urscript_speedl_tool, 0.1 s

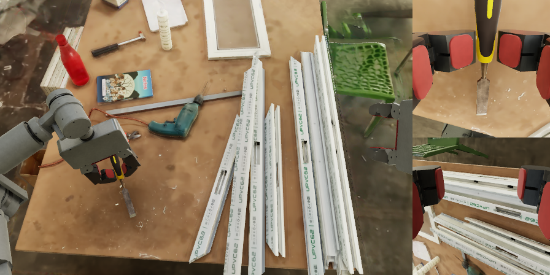R 509 930 526, 3 84 54, -4 54 -84, 106. L -310 1131 469, 9 100 -1, 93 -8 35, 3. Camera 1205, 0 88 48, 100 1 0

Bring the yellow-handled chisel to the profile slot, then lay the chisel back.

speedl(in_tool([0.000, 0.000, 0.000, 0.00, 0.00, 0.00]), a=5) # right
rq_move(0) # right
speedl(in_tool([-0.012, -0.120, 0.019, 0.19, -0.01, -0.22]), a=5) # left
rq_move(255) # left
